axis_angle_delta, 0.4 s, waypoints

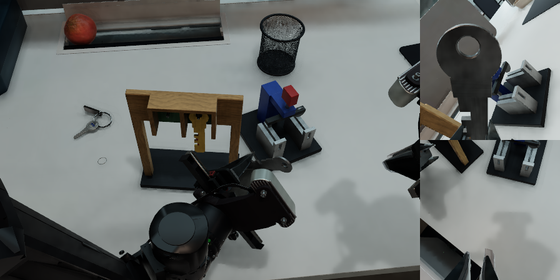R 216 -222 211, 42 39 -82, 58 -81 -9, 15. L 279 -55 132, 81 -58 -6, -43 -52 -73, 16. Camera -34 28 611, 60 -5 -80, -8 -100 0

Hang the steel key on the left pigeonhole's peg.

right position: -0.1 0.2 0.1; rotation: 0.74 0.42 0.53 0.7; gripper: 1.6
left position: 0.5 6.1 -0.2; rotation: -0.74 0.41 0.53 30.5; gripper: 0.0
